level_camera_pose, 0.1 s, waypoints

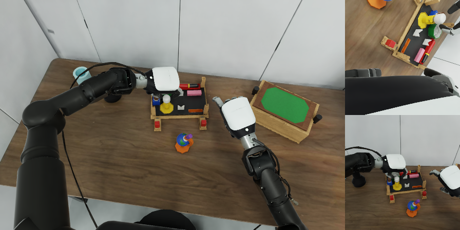R 167 706 402, -34 82 45, -49 -57 66, 76, tips -61 102 171, -57 199 166, -39 119 98, -57 126 97, -77 128 95. L -14 739 487, 1 100 -2, 100 -1 2, 38, tips 58 125 171, 53 183 164, 41 124 102, 57 127 101, 77 129 98. Camera 846, 0 88 48, 100 0 0
R542677351466582545451443566076t500500500i500500500m500500500r500500500l500500500 L496685372501600498600499502038t500500500i500500500m500500500r500500500l500500500

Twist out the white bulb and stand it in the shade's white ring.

R542676351465582545451443566081t500501500i500499500 L495685373500600499600500503046t500501500i500499500
